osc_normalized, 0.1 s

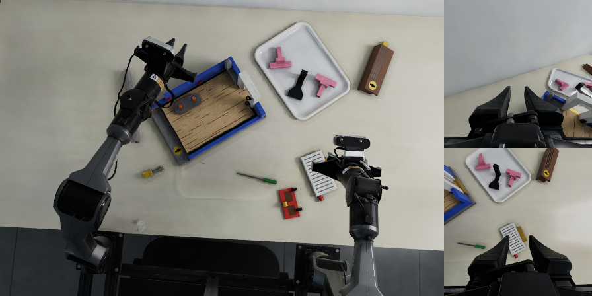R 281 -319 156, 40 0 -92, -2 -100 0, 41. L 539 117 199, 84 -32 -44, -36 -93 -1, 29. Camera 127 -26 1315, 14 1 -99, 7 -100 0

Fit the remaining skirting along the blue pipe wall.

[0.000, 0.000, 0.000, 0.000, 0.000, 0.000, 0.16, -0.105, 0.112, -0.071, 0.006, 0.110, 0.098, 0.39]
